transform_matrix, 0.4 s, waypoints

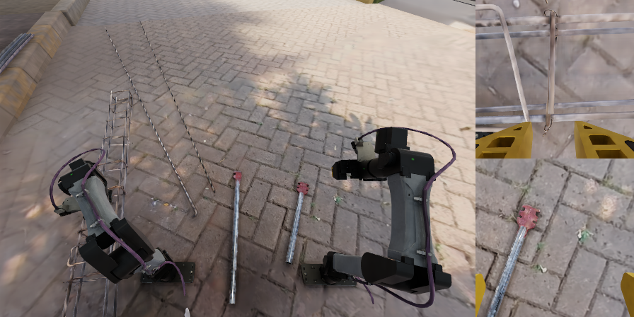R 274 -358 304, 50 -2 -86, -1 -100 2, 93. L 143 534 199, -15 38 -92, 96 29 -3, 25. Camera -114 43 853, 63 0 -78, 1 -100 0
right matrix: 0.865 -0.007 0.502 0.274 0.006 -1.000 -0.024 -0.358 0.502 0.024 -0.865 0.304; gripper: 0.093
left matrix: -0.253 0.956 -0.147 0.143 0.880 0.291 0.375 0.534 0.402 -0.034 -0.915 0.199; gripper: 0.025

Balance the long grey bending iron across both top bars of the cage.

right matrix: 0.865 -0.007 0.502 0.274 0.006 -1.000 -0.024 -0.358 0.502 0.024 -0.864 0.304
left matrix: 0.229 0.973 0.042 0.257 0.929 -0.231 0.290 0.437 0.291 -0.027 -0.956 0.164; gripper: 0.027
